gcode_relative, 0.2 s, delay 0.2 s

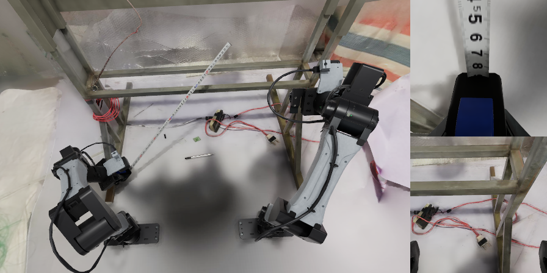R 285 -340 435, 81 -1 -59, -1 -100 0, 98. L 210 298 101, 32 -40 -86, -87 -48 -9, 33. Camera -138 -32 927, 52 -1 -85, -4 -100 -2

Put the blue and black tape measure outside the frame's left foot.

T2 G91 G1 X-4.6 Y11.1 Z6.8 A-5.6 B-2.5 C5.5 S0.0
